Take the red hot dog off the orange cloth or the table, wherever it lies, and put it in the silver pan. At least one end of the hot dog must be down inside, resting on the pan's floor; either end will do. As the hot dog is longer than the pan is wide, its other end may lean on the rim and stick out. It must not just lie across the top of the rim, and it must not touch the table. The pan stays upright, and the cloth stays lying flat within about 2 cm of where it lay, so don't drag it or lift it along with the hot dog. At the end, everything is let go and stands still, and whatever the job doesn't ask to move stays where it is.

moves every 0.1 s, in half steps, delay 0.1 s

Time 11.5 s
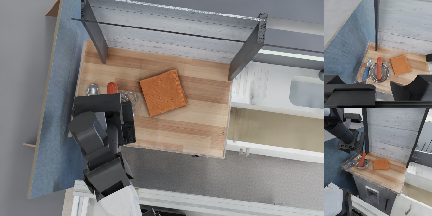C584 R463782279494576565600501508074

hold
hold
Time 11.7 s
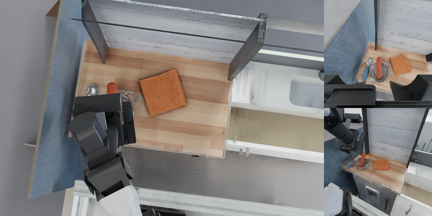C584 R463782279494576564600501508074

hold
hold
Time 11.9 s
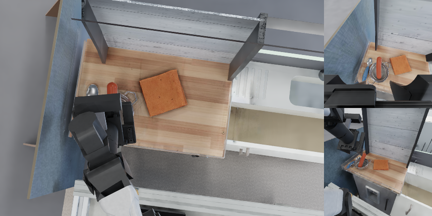C584 R463782279494576564600501508074

hold
hold
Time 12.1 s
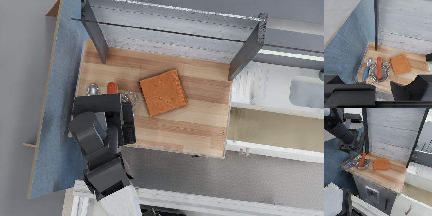C584 R463782279494576564600501508074

hold
hold
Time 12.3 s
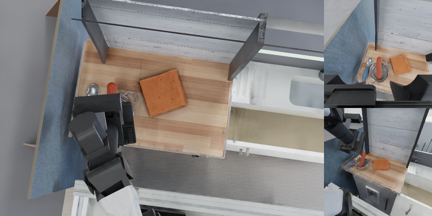C584 R463782279494576564600501508074

hold
hold
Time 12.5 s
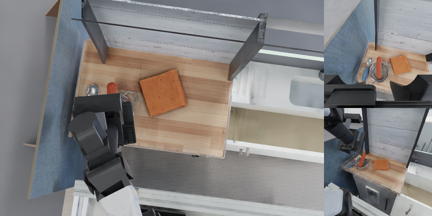C584 R463782279494576564600501508074

hold
hold
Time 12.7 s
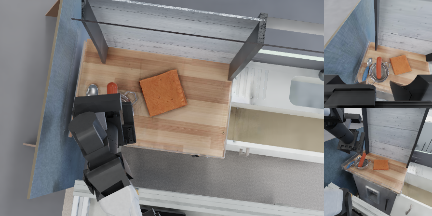C584 R463782279494576564600501508074

done
